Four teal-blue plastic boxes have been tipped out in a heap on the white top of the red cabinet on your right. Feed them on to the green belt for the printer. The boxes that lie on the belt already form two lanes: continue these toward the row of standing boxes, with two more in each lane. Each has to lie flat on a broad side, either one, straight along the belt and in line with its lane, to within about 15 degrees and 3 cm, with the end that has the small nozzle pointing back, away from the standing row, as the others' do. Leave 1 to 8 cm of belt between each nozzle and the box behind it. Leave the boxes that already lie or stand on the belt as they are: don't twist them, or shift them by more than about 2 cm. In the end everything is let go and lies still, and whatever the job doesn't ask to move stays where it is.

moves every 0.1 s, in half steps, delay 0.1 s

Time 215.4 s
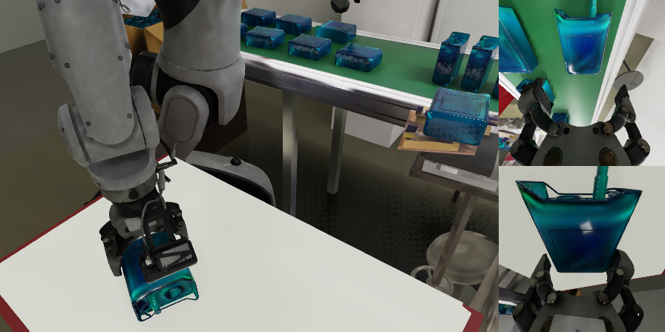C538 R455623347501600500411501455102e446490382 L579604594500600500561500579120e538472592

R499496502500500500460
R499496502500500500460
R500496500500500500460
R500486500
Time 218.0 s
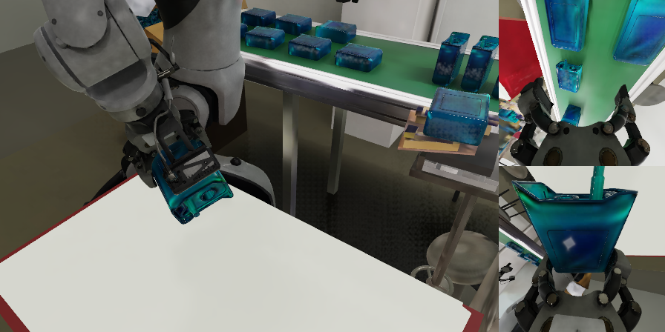C538 R469594375521591536415535461102e442472395 L571591565477596482548527583120e537468586

R532480558525500484490 L480484435489496517500
R533480561525498484490e471512496 L480484435489494517500
R533480561525500484490 L481486433488494518500
R535478562526500485490 L480486435488494518500
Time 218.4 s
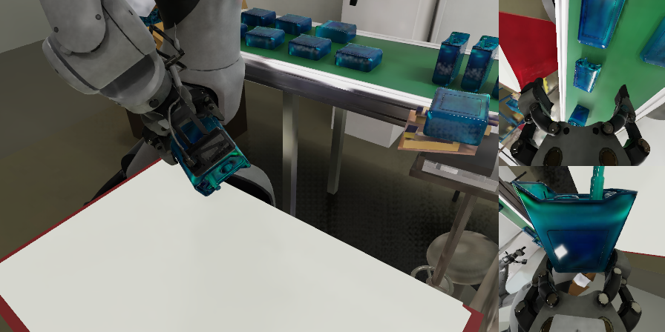C538 R476589387531581550420551468102e438474395 L567588551467590472540540582120e539469584

R533480561526498485490 L480486435489494517500
R535480562527498483490 L479486434488494518500
R537480563527500483490 L479486434488494518500
R537482563527500483490 L479488437488494518500
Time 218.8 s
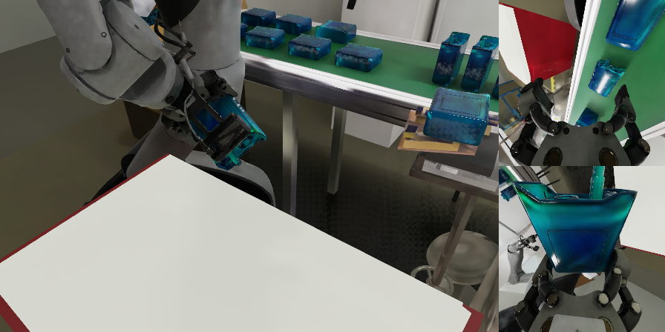C538 R481586397538568563425562477102e435477393 L564585540459584464531550581120e542472583

R534482564527498483490 L478488436486494518500
R534480564527498483490 L479488434486494518500
R534480564527498483490 L479486434488494518500
R534480564527498483490 L478486436488494518500
